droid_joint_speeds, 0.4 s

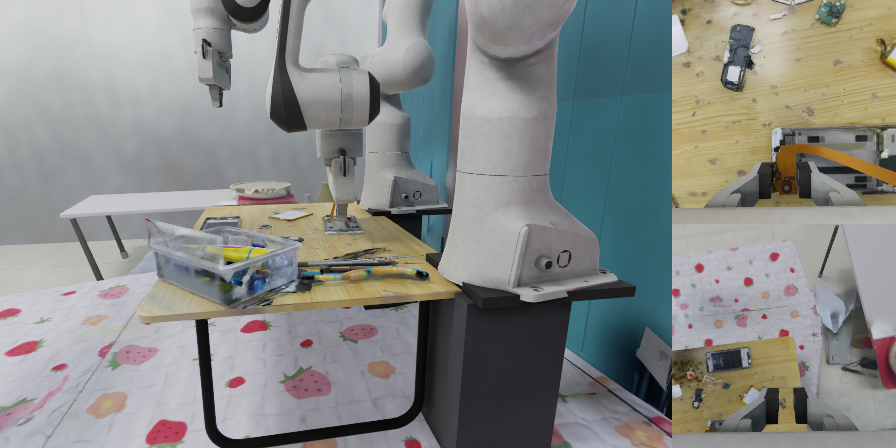R joints 19 -18 -28 -147 -11 130 49, 413 -319 265, -1 0 -100, -9 -100 0, 12. L joints -29 14 -19 -164 44 173 -41, 159 -28 38, -2 2 -100, -10 -99 -2, 19. Camera 297 720 198, -16 -96 -23, -99 17 0

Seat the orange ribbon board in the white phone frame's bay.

[0.00, 0.00, 0.00, 0.00, 0.00, 0.00, 0.00, 0.81, -0.12, 0.04, 0.19, 0.00, 0.20, 0.06, -0.13, 0.80]
